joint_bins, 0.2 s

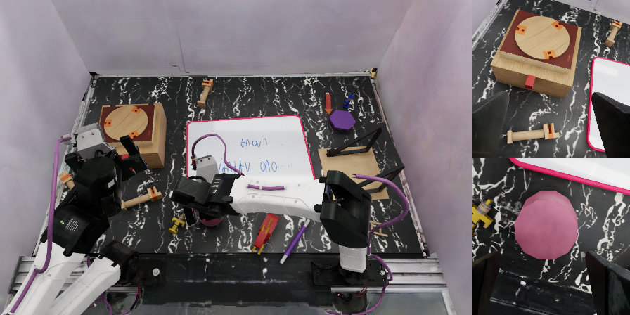R joints 74 108 84 -46 24 52, 156 78 95, 47 17 -87, 31 -95 -2, 91. L joints -26 30 42 -31 -39 -20, 232 300 270, 94 23 -25, 28 -95 15, 91. Camera -168 12 930, 51 -1 -86, 0 -100 1

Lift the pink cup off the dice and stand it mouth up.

125 134 127 135 127 124 254 128 128 128 128 128 128 255
